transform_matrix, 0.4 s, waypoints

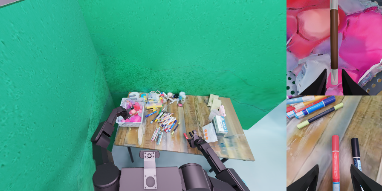R 378 -371 75, 67 21 -71, 31 -95 0, 51. L 619 186 89, 27 -24 -93, -82 -56 -10, 24. Camera -128 11 1171, 69 1 -73, -1 -100 -3
right matrix: 0.678 0.305 0.669 0.378 0.220 -0.952 0.212 -0.371 0.702 0.004 -0.713 0.075; gripper: 0.051
left matrix: 0.498 -0.824 0.271 0.619 -0.794 -0.559 -0.238 0.186 0.348 -0.097 -0.933 0.089; gripper: 0.024

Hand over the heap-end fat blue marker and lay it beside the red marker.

right matrix: 0.677 0.311 0.667 0.377 0.226 -0.950 0.214 -0.370 0.700 0.006 -0.714 0.075; gripper: 0.052
left matrix: 0.499 -0.823 0.274 0.619 -0.796 -0.559 -0.231 0.162 0.343 -0.103 -0.934 0.139; gripper: 0.025
